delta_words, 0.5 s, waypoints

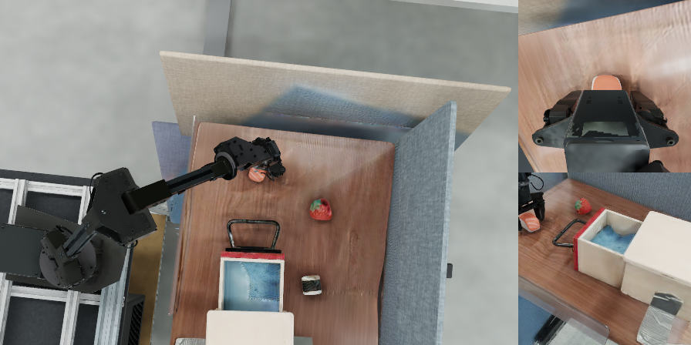R -2 1074 156, -1 100 0, 95 1 -30, 56. Camera 1099, 0 99 13, 100 0 0

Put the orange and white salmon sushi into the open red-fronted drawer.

R down 1 near 1 cw 1 close 56
